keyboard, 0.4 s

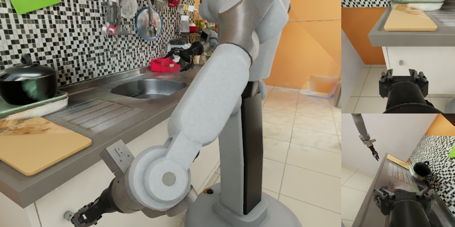R 6 163 1030, -69 33 -65, -71 -50 50, 101. L -204 407 399, -66 65 38, 51 1 86, 59. Camera 304, 0 37 93, 100 0 0

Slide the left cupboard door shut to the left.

L> a2 f1 w2
